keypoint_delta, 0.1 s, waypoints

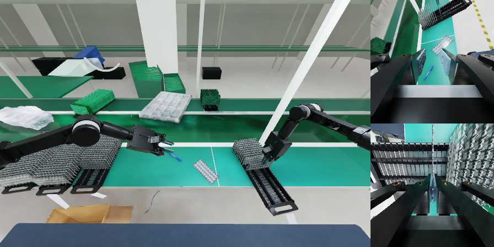R 468 645 433, 0 100 0, -16 0 99, 1. L -73 486 406, 67 68 29, 1 38 -92, 30. Base. Camera 750, 0 63 77, 100 0 0

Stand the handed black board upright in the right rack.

R499502500501499504502499495 L500500500500501496500498504 B500500500
